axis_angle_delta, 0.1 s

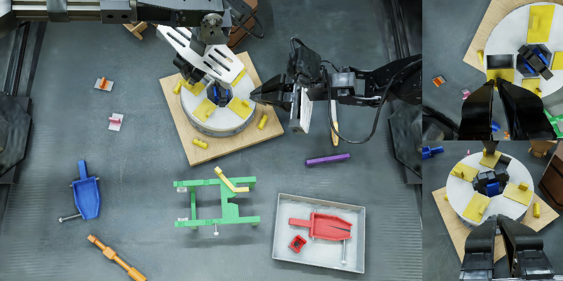R 70 -91 76, 16 88 -44, 99 -17 1, 1. L 90 36 113, 8 15 -99, -59 -79 -17, 3. Camera -247 -8 722, 33 1 -94, 0 -100 0

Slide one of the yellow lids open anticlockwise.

right position: 0.1 -0.7 -1.3; rotation: -0.93 0.27 -0.27 2.2; gripper: 0.2
left position: -1.6 0.5 -0.1; rotation: 0.35 0.21 -0.91 1.3; gripper: 0.2
